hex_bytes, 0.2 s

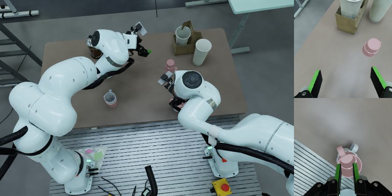R 134 987 425, -4 98 22, 66 -13 74, 25. L -25 954 723, 61 69 39, 55 -1 -84, 89. Camera 1131, -2 92 40, 100 2 0

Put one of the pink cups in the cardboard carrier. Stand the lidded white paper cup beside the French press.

7DF7D87F280A7BA7F6B6389581D89F7FB87E7FD000
